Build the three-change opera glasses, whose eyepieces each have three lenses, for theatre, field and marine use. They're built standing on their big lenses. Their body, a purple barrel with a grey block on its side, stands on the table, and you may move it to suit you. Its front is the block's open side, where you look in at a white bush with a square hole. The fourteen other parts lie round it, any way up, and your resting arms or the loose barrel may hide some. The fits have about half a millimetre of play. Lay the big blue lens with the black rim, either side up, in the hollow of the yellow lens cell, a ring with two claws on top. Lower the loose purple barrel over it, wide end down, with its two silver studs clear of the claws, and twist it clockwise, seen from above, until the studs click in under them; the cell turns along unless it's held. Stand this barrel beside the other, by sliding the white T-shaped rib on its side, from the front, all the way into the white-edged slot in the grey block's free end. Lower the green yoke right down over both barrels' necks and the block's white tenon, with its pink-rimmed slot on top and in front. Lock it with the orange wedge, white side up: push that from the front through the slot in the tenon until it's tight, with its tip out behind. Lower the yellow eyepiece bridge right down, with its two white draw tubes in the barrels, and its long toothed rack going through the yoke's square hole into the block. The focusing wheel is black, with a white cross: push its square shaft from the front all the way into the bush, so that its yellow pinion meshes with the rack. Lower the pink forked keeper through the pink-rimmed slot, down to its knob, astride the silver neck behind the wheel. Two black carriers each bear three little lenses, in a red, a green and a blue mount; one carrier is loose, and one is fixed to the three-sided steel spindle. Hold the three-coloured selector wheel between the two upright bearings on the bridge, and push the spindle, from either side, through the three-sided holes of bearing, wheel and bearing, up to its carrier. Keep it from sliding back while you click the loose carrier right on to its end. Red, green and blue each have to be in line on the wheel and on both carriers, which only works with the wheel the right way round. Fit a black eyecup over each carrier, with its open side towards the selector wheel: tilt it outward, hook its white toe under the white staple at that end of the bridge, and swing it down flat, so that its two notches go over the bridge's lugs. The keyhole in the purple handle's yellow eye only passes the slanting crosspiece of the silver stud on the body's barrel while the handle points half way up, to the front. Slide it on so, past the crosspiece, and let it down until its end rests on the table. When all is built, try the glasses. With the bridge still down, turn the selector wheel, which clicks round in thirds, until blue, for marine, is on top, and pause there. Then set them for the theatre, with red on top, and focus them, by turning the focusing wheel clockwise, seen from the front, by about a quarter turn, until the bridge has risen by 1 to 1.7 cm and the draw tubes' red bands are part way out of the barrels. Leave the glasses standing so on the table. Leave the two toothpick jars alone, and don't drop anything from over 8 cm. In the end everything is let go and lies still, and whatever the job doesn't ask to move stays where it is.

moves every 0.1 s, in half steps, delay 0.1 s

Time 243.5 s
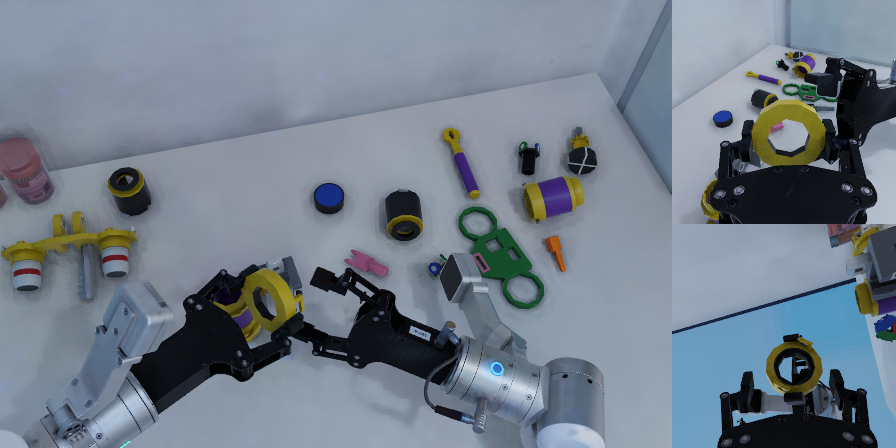C557 R497646320407482532474594477071e589653225 L490645322574510566567498426060e404626208

hold
hold
hold
R485498504500500498500
R475496507501500496500
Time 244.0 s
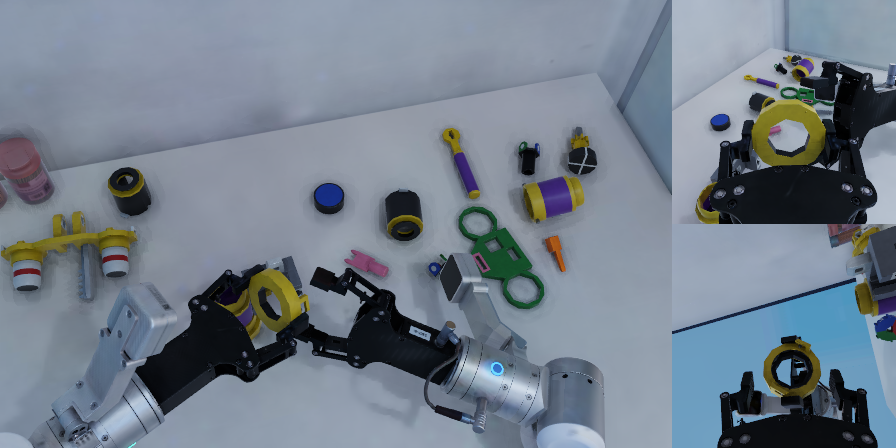C557 R495647320407484533475594477071e588653226 L490646322574509567567498426060e404627209

R473492507
R483492504
R487496504
R487496504
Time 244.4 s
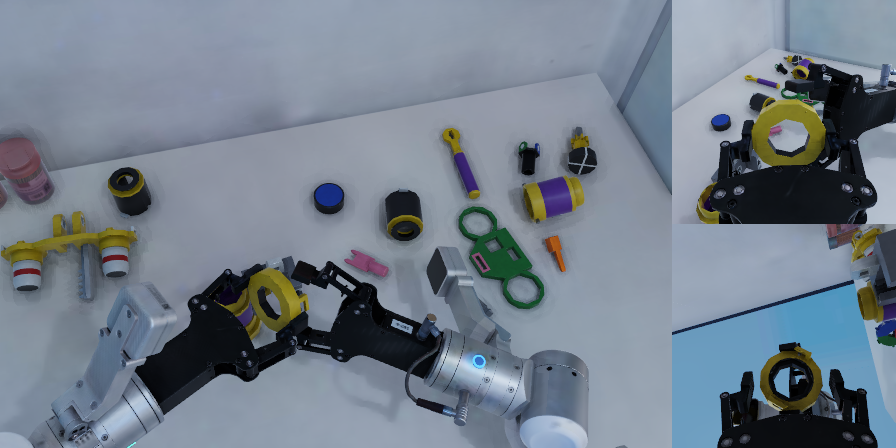C557 R492646322407484533476594477071e587653227 L490646322574509567567498426060e404627209

R490496503
R490496503
R488498502
R490498503
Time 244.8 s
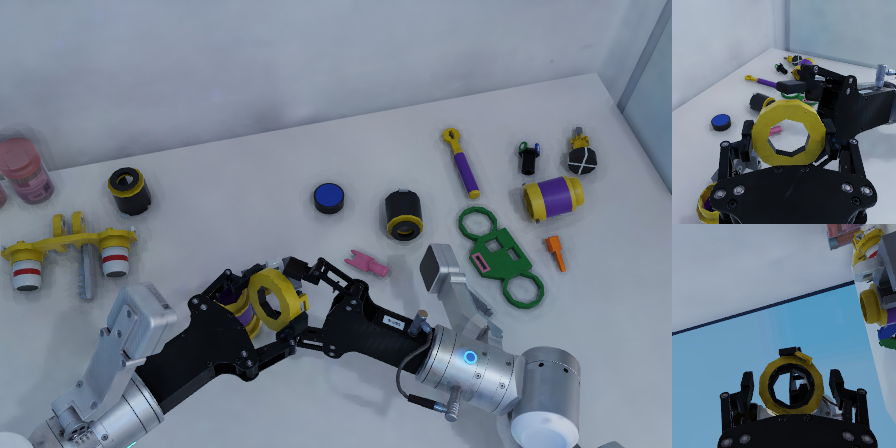C557 R490645322407484533476594477071e585654228 L490646322574509567567498426060e404627209

R490498503
R490496503e482504498
R494496501500500500460e484504496
R500494502500500500460
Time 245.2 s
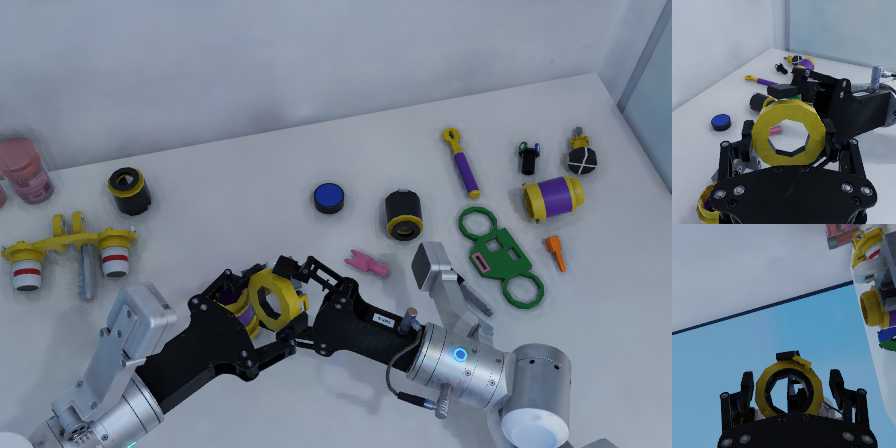C557 R488645323407484533476594477060e583654228 L490646322574510567567498426060e404627209

R500498500500500500460
R500500498500500500460
R500500500500500500460
hold
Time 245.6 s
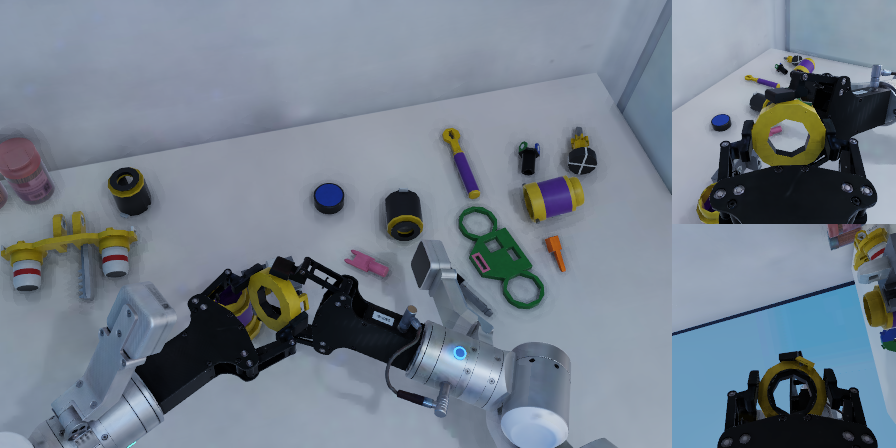C557 R488645323407484533476594477060e583654228 L490646322574509567567498426060e404627209

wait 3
L500500498500500500514
L502500500500500500510
L500500500500500500508
hold
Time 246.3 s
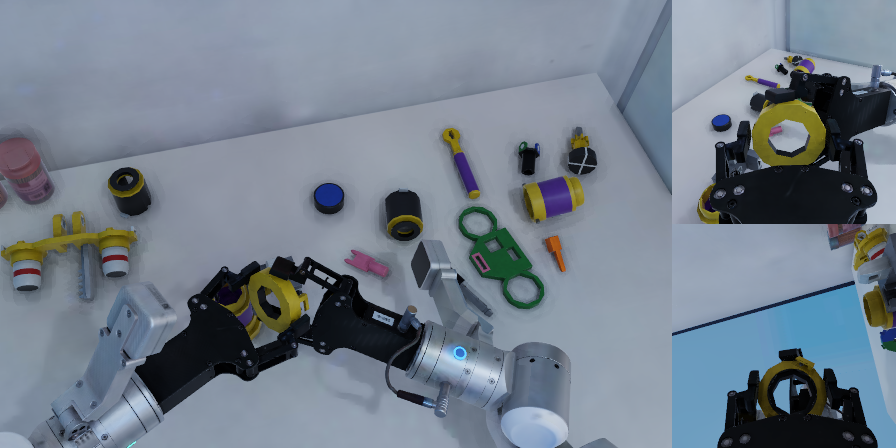C557 R488645323407484533476594477060e583654228 L490645322574509567567499426068e404627208

hold
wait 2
L487500488
L475498477
L459496462
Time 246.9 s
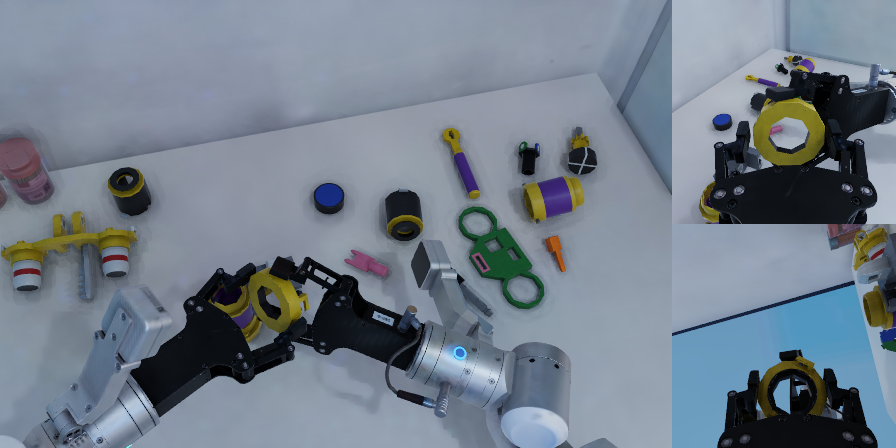C557 R488645323407485533476594477060e583654228 L487645319574509567567499426068e402625205

L450496453
L464500467
R504508501509500491490 L458504480
R508516499521498481490 L442502480
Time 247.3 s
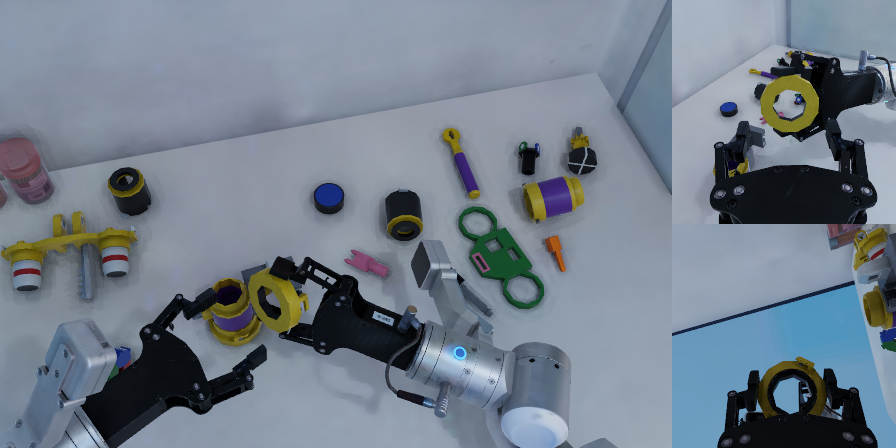C557 R488646323406487532479595479060e583654229 L480644313574509566567499425068e398621199

R510508501516498486490 L447504489
R510506501518498484490 L453510502
R510514499525498477490 L450510510
R514514502527498475490 L448510513
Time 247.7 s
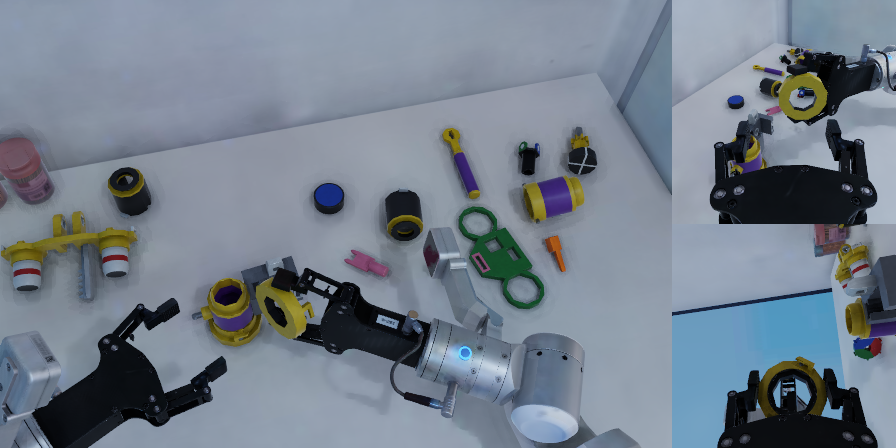C557 R490650323405496530494600494060e586653230 L469646312574509566566498425068e396618196

R514514500527498477490 L458506513
R514516500527498477490e538484515 L479504507
R512518500525496475490e540482515 L491502505
R514518500526496473490
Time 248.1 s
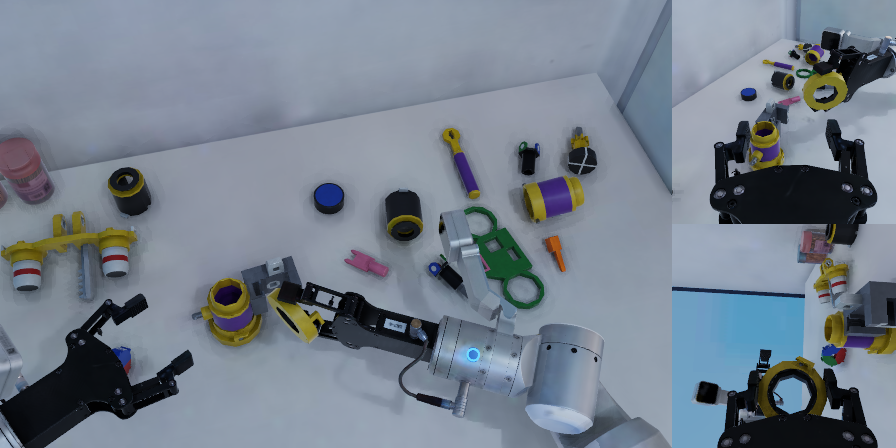C557 R493655323405509528514598515060e593650233 L464647314574510567567499426068e396618196

R514514500527498475490
R512514500527498475490
R512516500527496475490
R512514500527496477490
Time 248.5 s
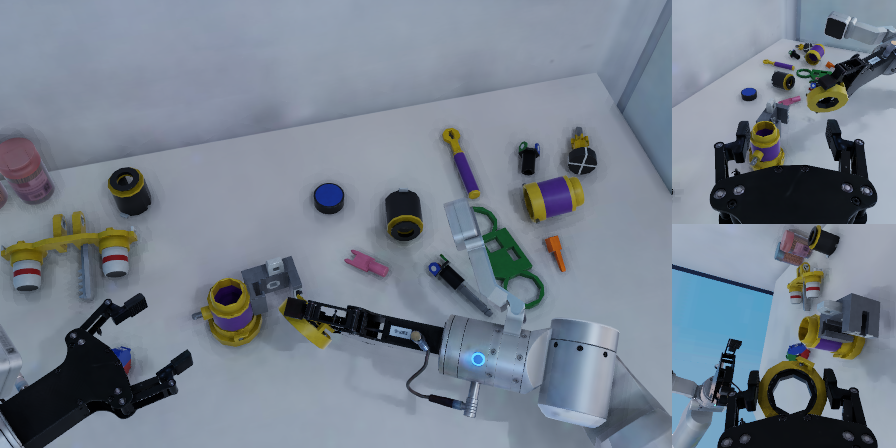C557 R495659323407520530529590532060e598647234 L464647314574509567567499426068e396618196

R514516500527498477490
R512518498527498475490
R510518497525496475490
R510518497525496475490
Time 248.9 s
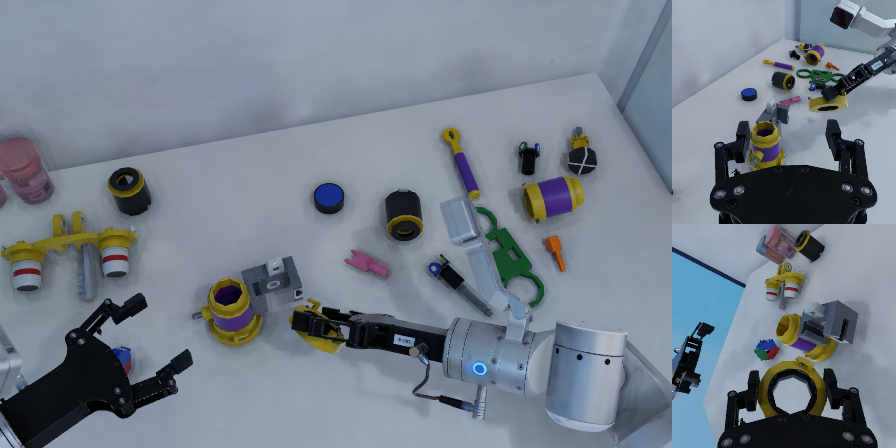C557 R498664323411532534545573551060e603645235 L464647314574509567567499426068e396618196

R512516500527498475490
R510516497527498475490
R510520497525496475490
R510522497525496475490
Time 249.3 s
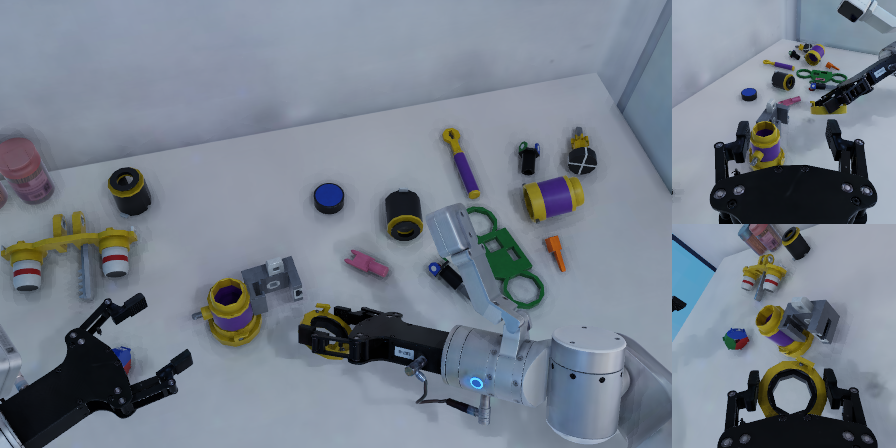C557 R500667323416539538555555563060e606642235 L464647314574509567567499426068e396618196

R510520499525498475490
R508518497525498475490
R508518499527496475490
R506520499525496477490
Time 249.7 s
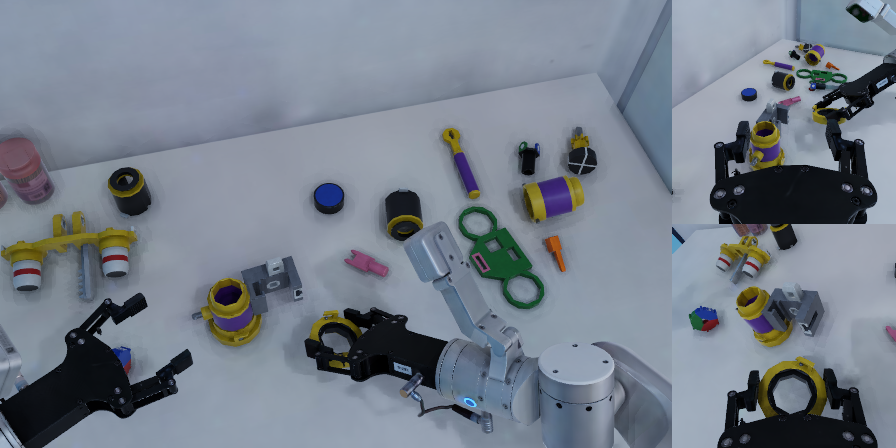C557 R502672323424546546562531572060e609641236 L464647314574509567567499426068e396618196

R506520499525498477490
R504520497525498475490
R503520496523496477490
R498510498516496486490
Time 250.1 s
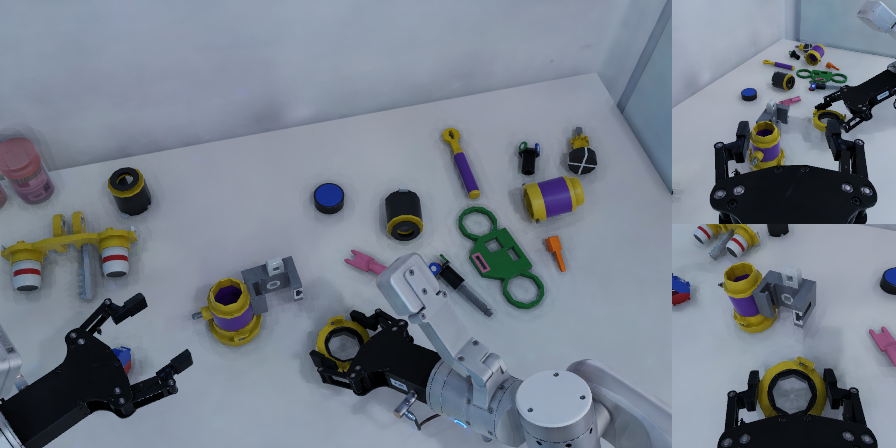C557 R504677323432550554564504577060e610639236 L464647314574509567567499426068e396618196

R500508500507500495490
R500510500
R500514498
R500516498502498498490
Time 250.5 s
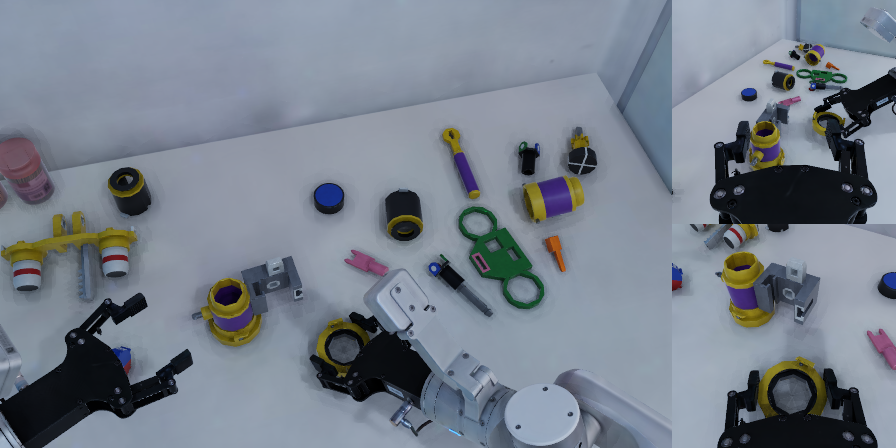C557 R504679324433550555564502577060e610639236 L464647314574509567567499426068e396618196

R498516498
R498512498
R498504498
hold
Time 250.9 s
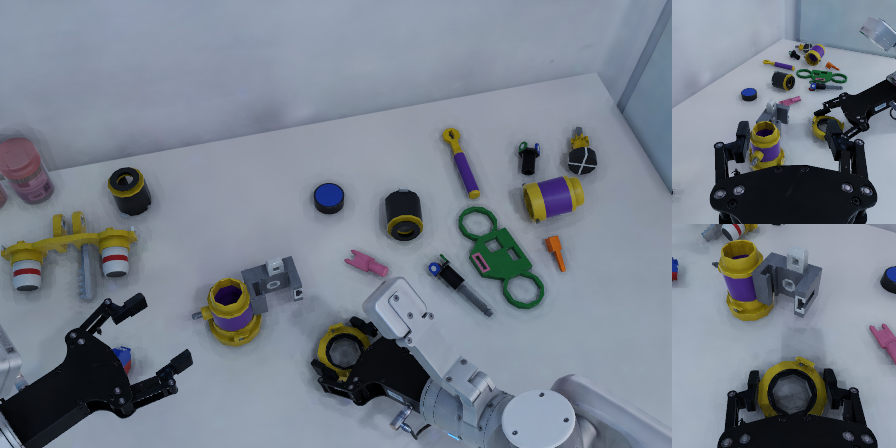C557 R504681324433550555564500577060e610640236 L464647314574509567567499426068e396618196

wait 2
R498504500502502498490
R496508499
R496508497
R500508500
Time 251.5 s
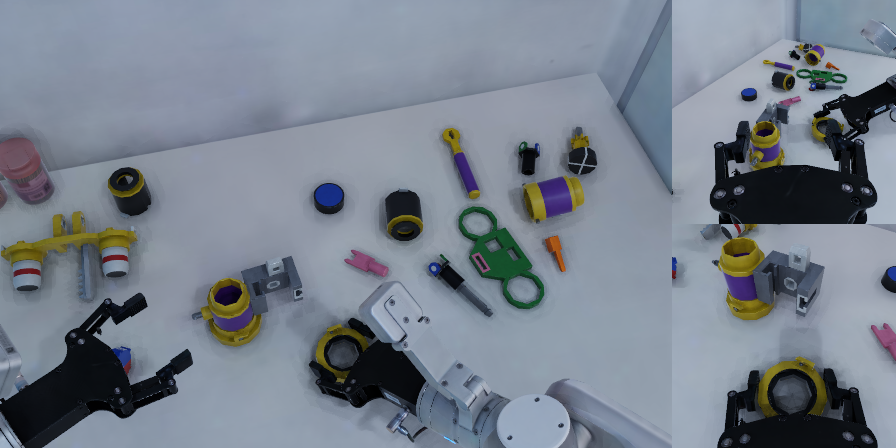C557 R503682323434549556564499577060e609640236 L464647314574509567567499426068e396618196

R500508500
R500508500
R500506500
R500504500
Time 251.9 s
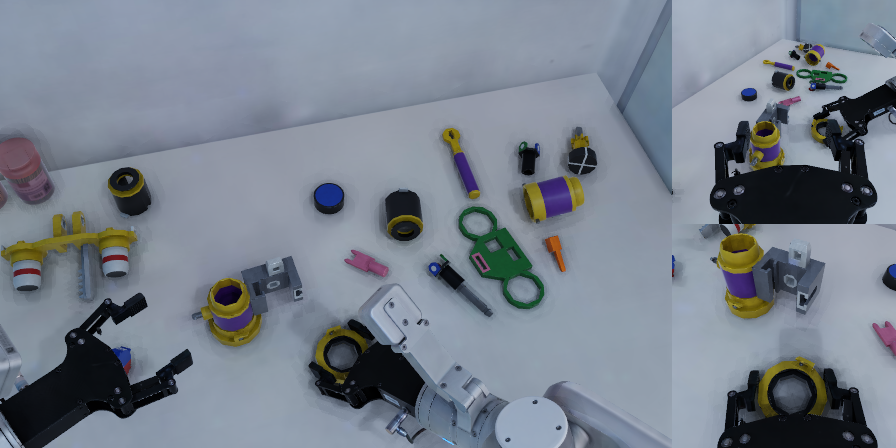C557 R503683324434549557565499576060e609640236 L464647314574509567567499426068e396618196

R500504498
R502504498
R502504498
R502504498
hold
hold
hold
R500500500
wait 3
R500500500500500500514
R500500500500500500511
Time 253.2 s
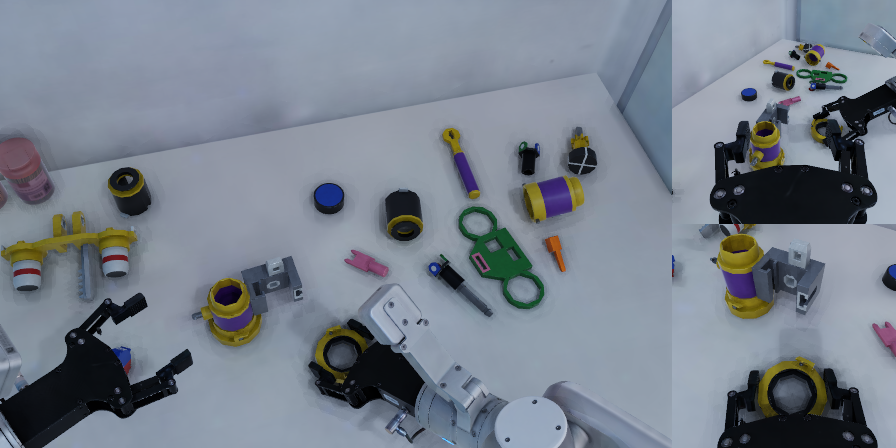C557 R503683324434549557565499576060e609640236 L464647314574509567567499426068e396618196

R500500500500500500509
R500494502
R500494502
R500496502
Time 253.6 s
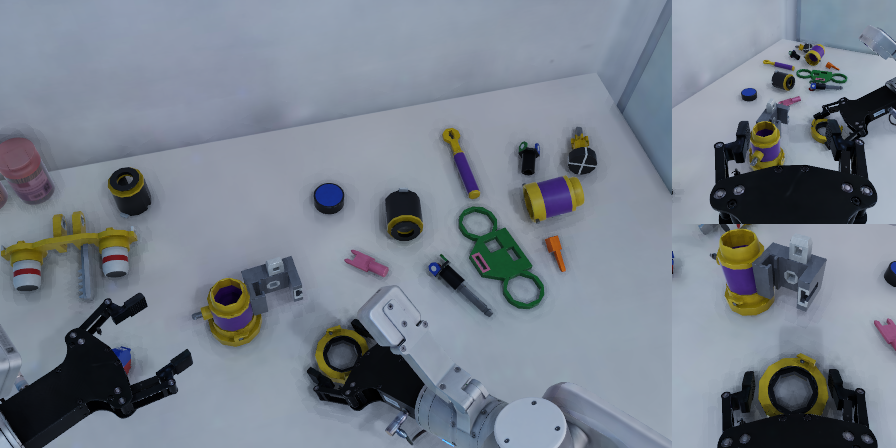C557 R503683323434550556564499576069e610640235 L464647314574509567567499426068e396618196

hold
R507482495
R513466490
R522448503498504498500
R526438516497506496500
R512448546497508496500
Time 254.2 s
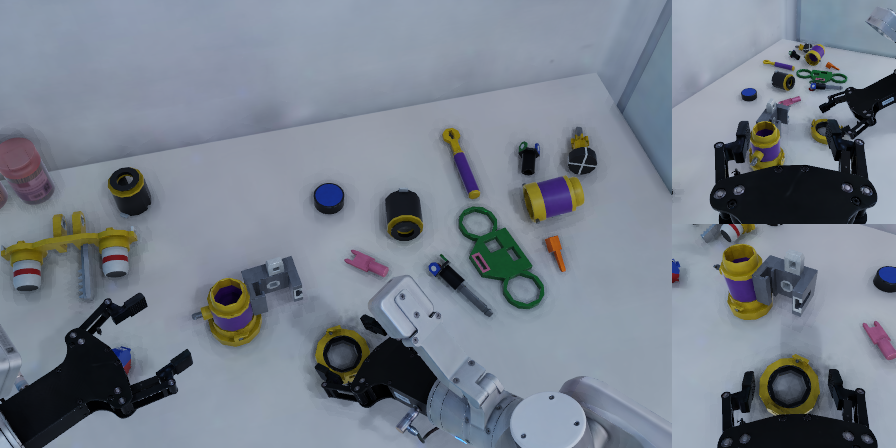C557 R507674324437553557567500575069e610638238 L464647314574509567567499426068e396618196

R501468569495510495500
R493478572495510495500
R491480571497508496495
R488486573495508495495
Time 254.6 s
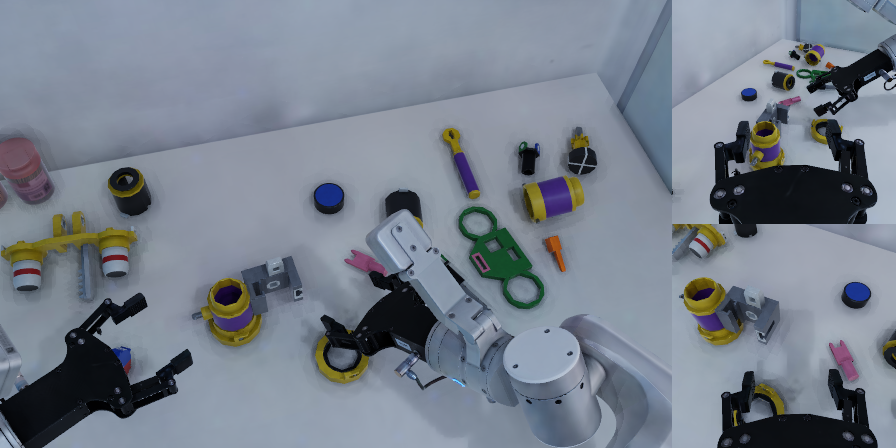C557 R508671338443558558572500570067e604638246 L464647314574509567567499426068e396618196

R489488571495508495500
R487486571495508495500
R486488573495510495500
R485488569494508497500
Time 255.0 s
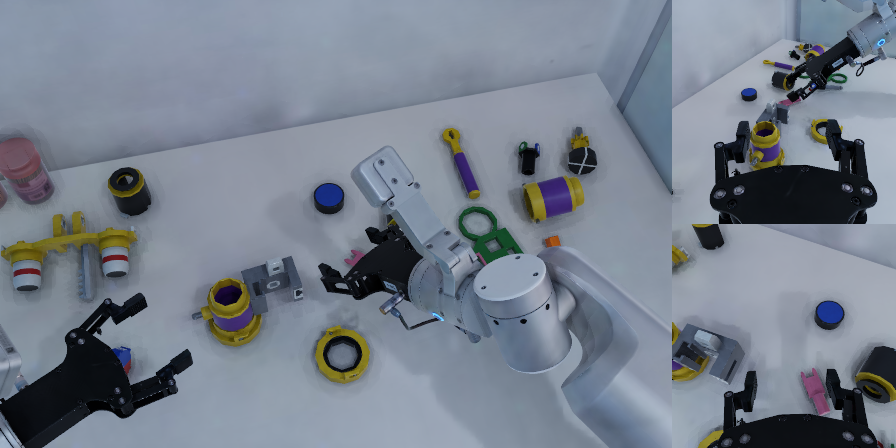C557 R506669351449562559576500565065e595636255 L464647314574509567567499426068e396618196

R487492569495508495494
R489494571493508495494
R486494563495508495500
R491492539
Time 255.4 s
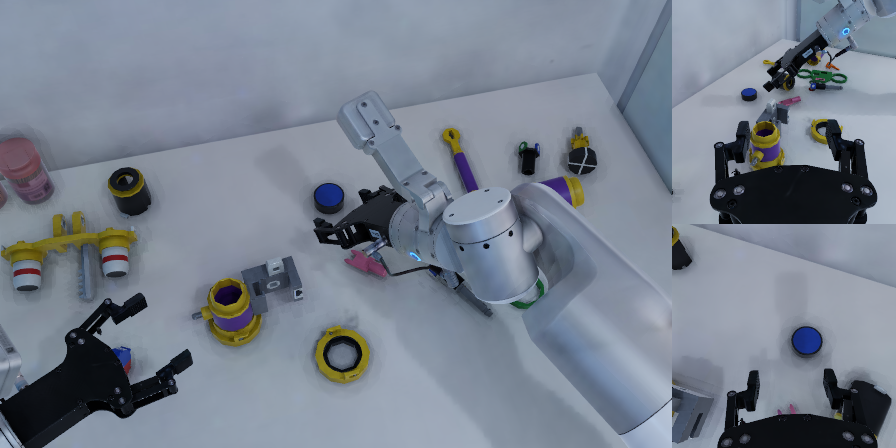C557 R505669365454567559580501561060e586632263 L464647314574509567567499426068e396618196

R490500529498502498500
R492510531496504497500
R490508529496504497500
R489504523
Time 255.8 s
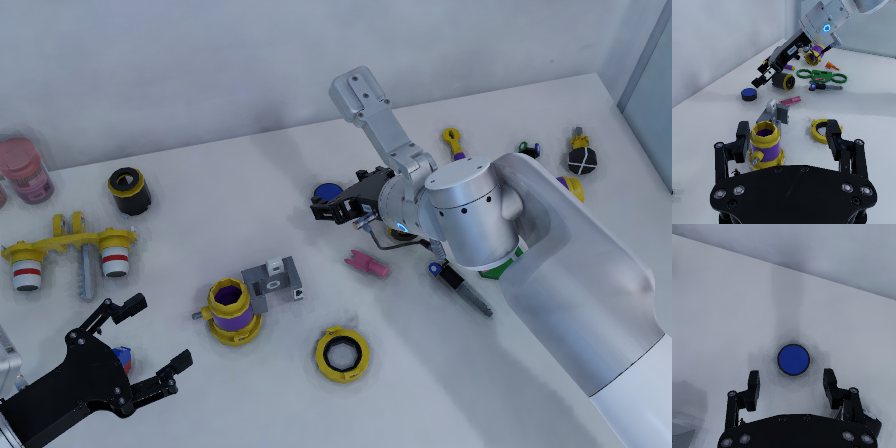C557 R504670370457569559581501558060e580628267 L464647314574509567567499426068e396618196

R494502517498502498500
R494506511
R493508507
R493512507
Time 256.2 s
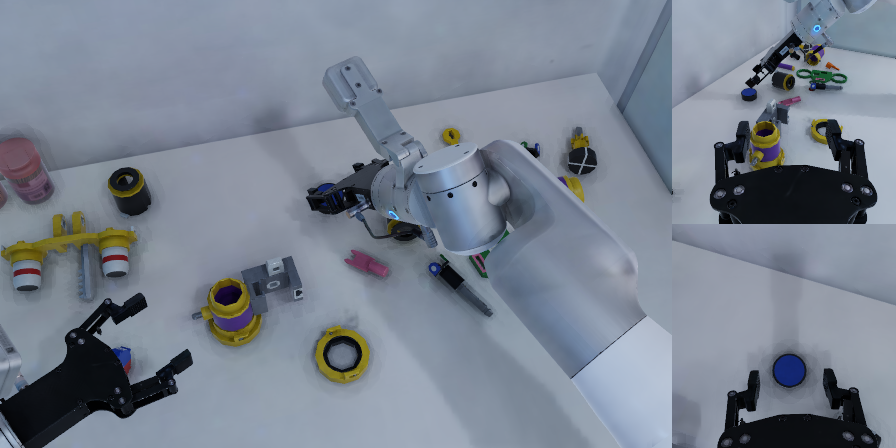C557 R503672373459570559582500557060e576626270 L464647314574509567567499426068e396618196

R493512507498502498500
R493512507
R493506505
R496502501
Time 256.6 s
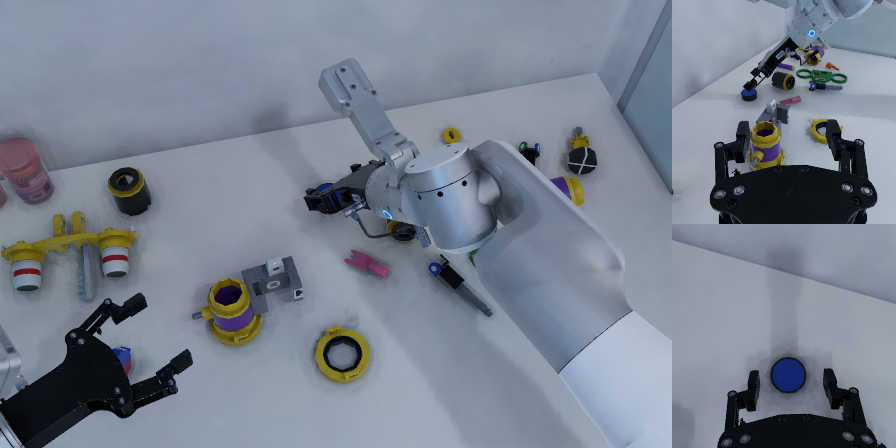C557 R503674375460571558583500556060e574625270 L464647314574509567567499426068e396618196

R496500499
R496500499
hold
hold
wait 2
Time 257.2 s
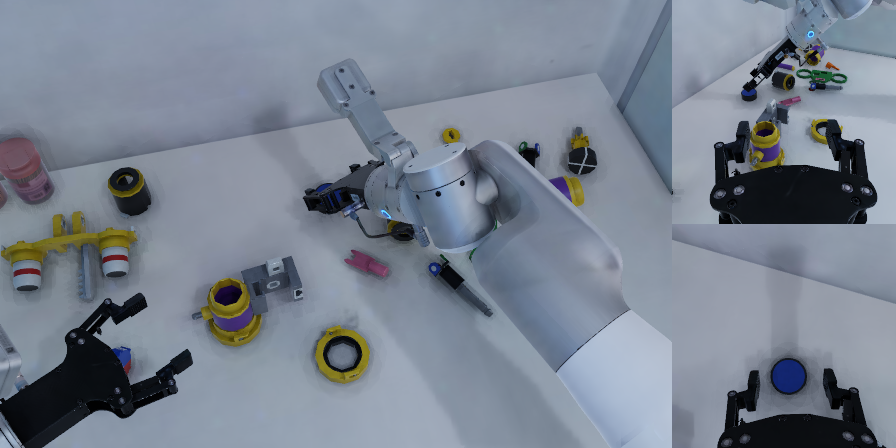C557 R502674375460571558582500557060e574625270 L464647314574509567567499426068e396618196

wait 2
R496514501
R493524505
R496528503
R497516504
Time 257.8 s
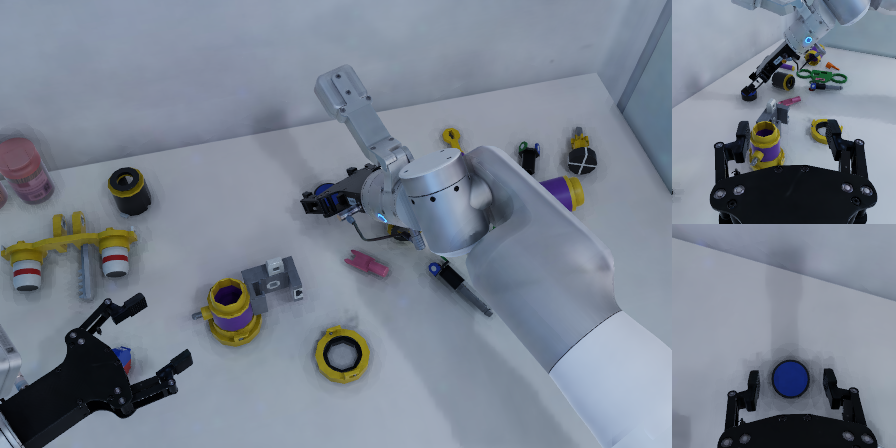C557 R501678375460570558582500557060e572625270 L464647314574509567567499426068e396618196

R497512504
R496512503
R498510502
R498510502
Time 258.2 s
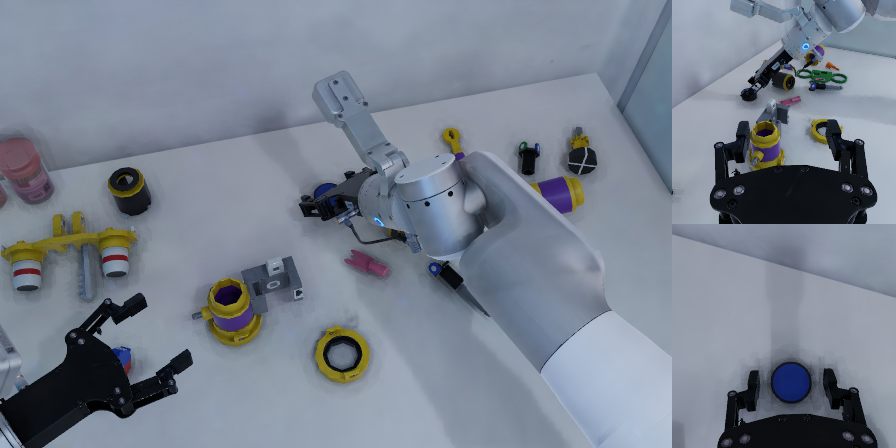C557 R501680376460571558582500557060e570625271 L464647314574509567567499426068e396618196

R497512506
R497510504
R500508502
R498508502
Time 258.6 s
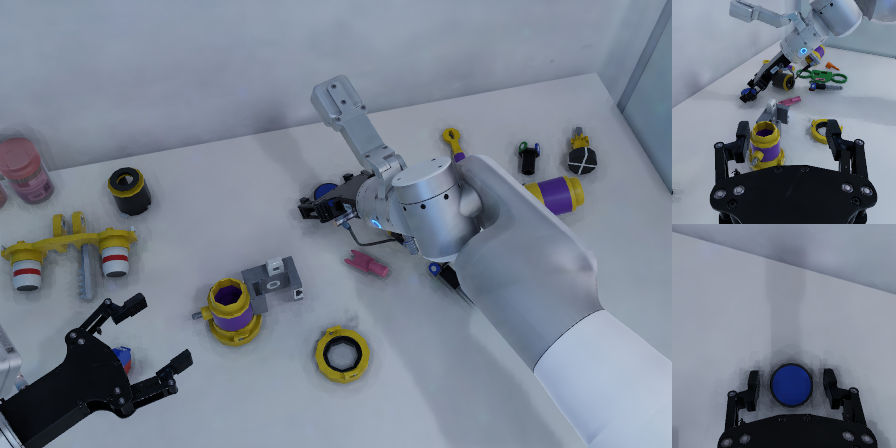C557 R500682377460570558582500557060e569624271 L464647314574509567567499426068e396618196

R500506502500500500460
R500502500500500502460
R500500500500500500460
R502500500500500500461
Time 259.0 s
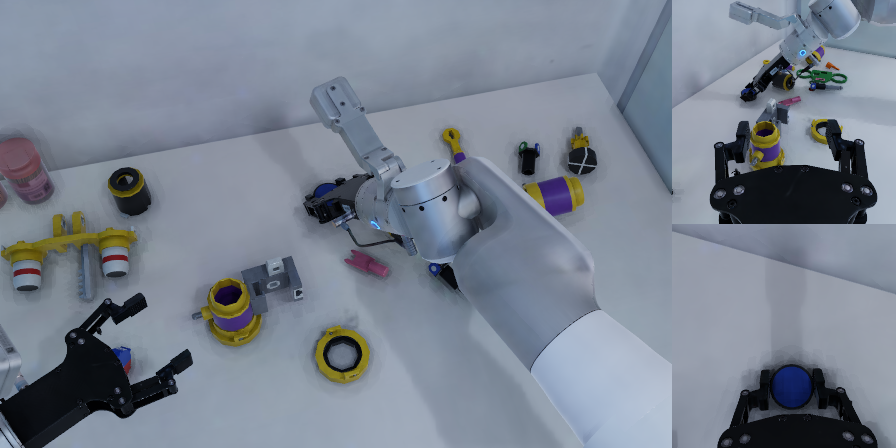C557 R500682377459570558582500557039e568624271 L464647314574509567567499426068e396618196

R502500500500500500461
R502502500500500500461
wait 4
R500482500
R500464500
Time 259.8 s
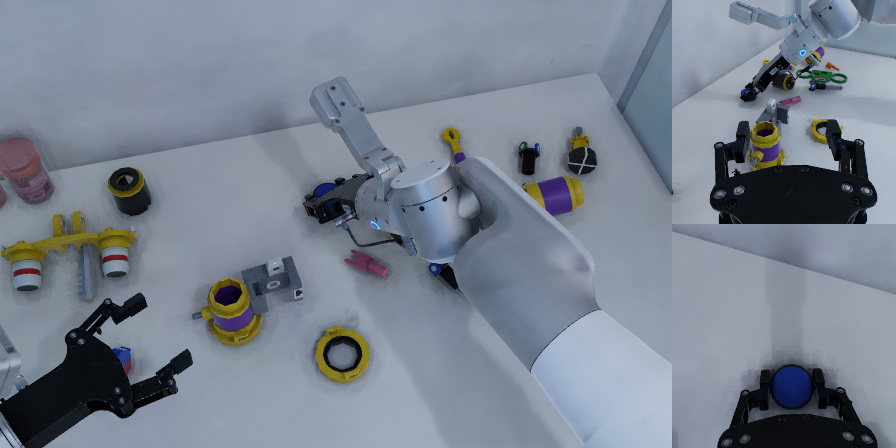C557 R500682377460571558582500557039e570624271 L464647314574509567567499426068e396618196

R501444478500494502490
R504436456502490502490
R508458441502490500490
R507482430500490500490
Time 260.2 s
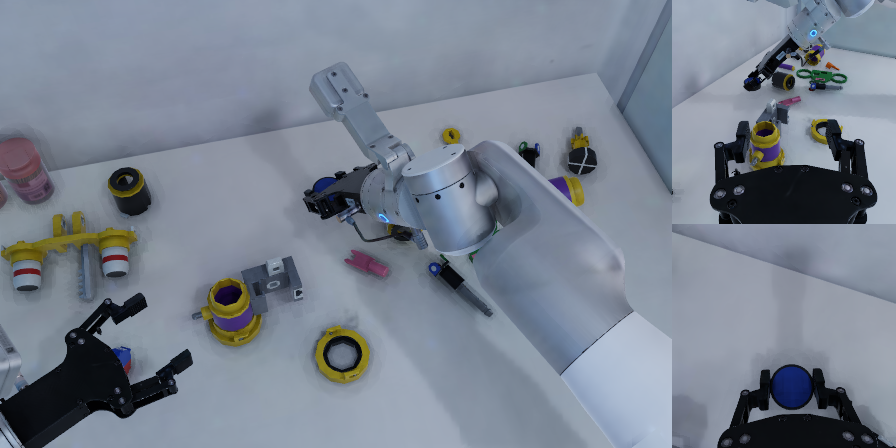C557 R500671369456570556579500562039e578627269 L464647314574509567567499426068e396618196

R507492430500492500490
R509496433500492500490
R507498428500492500490
R509500431500492500490
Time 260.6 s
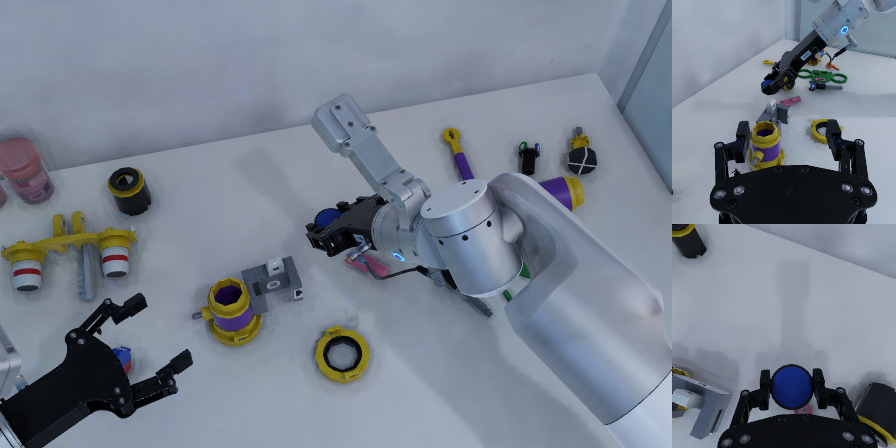C557 R502670355453570553575500566039e587632262 L464647314574509567567499426068e396618196

R507500430500492500490
R509502429500492500490
R507502430500492500490e548502474
R509504431500492500490e548496476
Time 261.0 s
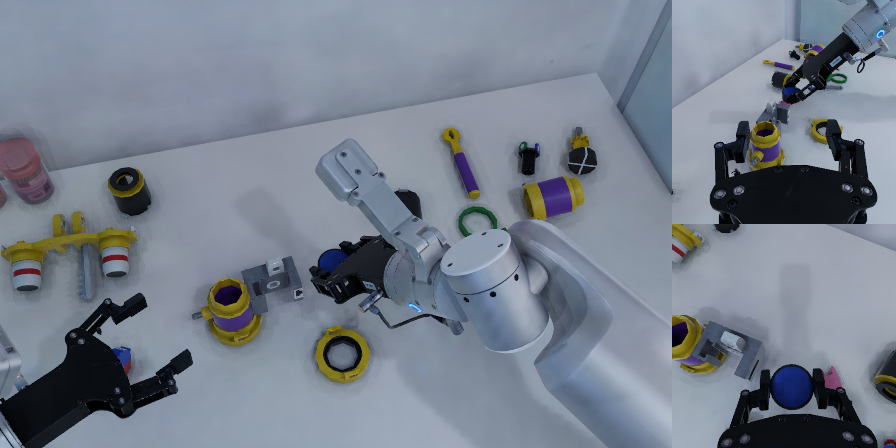C557 R502670340449570550571501571039e595635256 L464647314574509567567499426068e396618196

R509502433500492498490
R506504436500492500490
R505500462
R506510472500496500490
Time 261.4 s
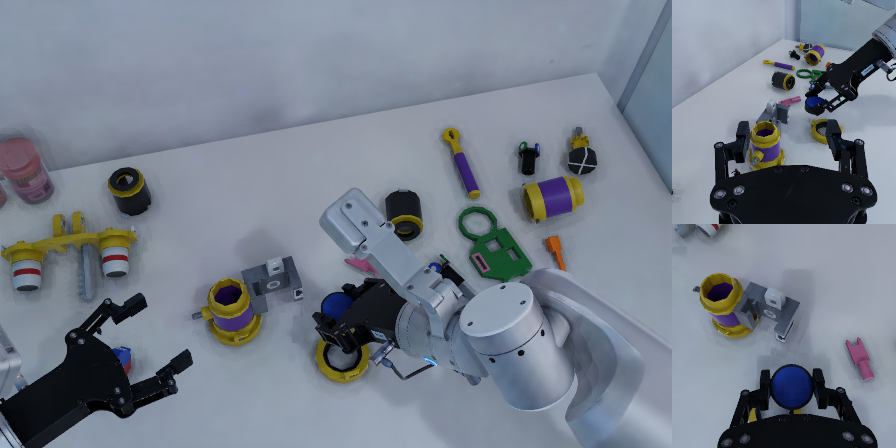C557 R504670329447570548567500574039e603635251 L464647314574509567567499426068e396618196

R504514472e525486495
R504518470498496500490e527484497
R505514480
R502506488
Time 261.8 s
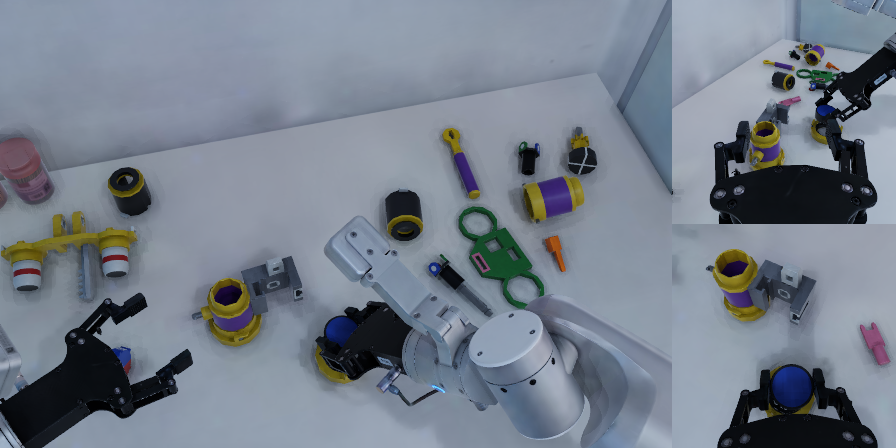C557 R504673324446570546565501576039e606633250 L464647314574509567567499426068e396618196

R499510492500498500490
R500512498
R502516498e509488505
R502516498e509488505
